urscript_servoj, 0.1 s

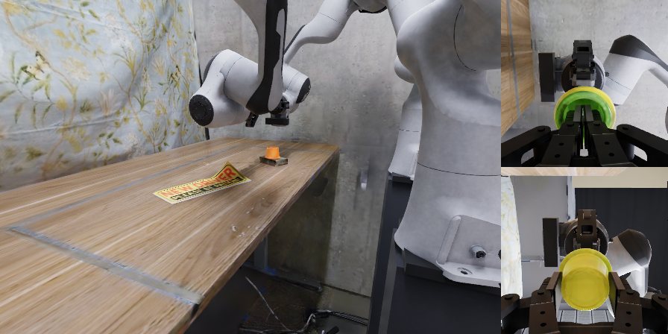R joints -31 25 13 -127 71 86 -16, 482 -140 222, 0 100 0, -100 0 0, 39. L joints 41 37 -55 -130 -84 121 18, 481 -90 221, 1 -100 0, 1 0 100, 1. Camera 119 753 254, 41 -88 -25, -91 -42 0
servoj([-0.5425, 0.4418, 0.2343, -2.2113, 1.2365, 1.4961, -0.2829]) # right
rq_move(139) # right
servoj([0.7109, 0.6522, -0.9641, -2.2653, -1.4627, 2.1042, 0.3178]) # left
rq_move(251) # left

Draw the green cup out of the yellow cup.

rq_move(255) # right
servoj([0.6946, 0.6632, -0.9661, -2.2574, -1.4739, 2.1176, 0.3330]) # left
rq_move(255) # left
